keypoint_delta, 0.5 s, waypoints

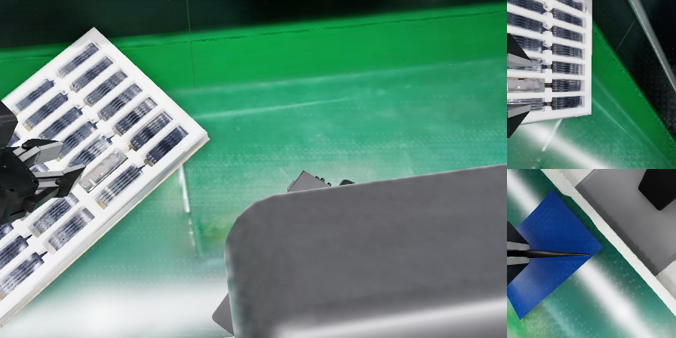R 44 838 179, 0 100 0, -81 -1 58, 7. L -245 757 294, 51 69 52, 71 0 -70, 39. Camera 881, 0 94 35, 100 0 0

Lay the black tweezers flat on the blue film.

R502518494494500504505500496 L500500500503500497497500503
